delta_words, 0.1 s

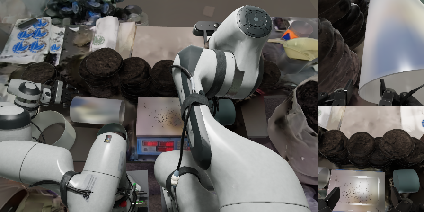R 165 528 469, -4 89 46, 100 2 4, 89. L -453 1000 625, 77 61 19, -6 36 -93, 50. Camera 1092, 2 87 50, 100 -3 0

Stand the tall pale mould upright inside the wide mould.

L left 3 up 15 away 5 tipaway 3 cw 1 tipright 1 open 1
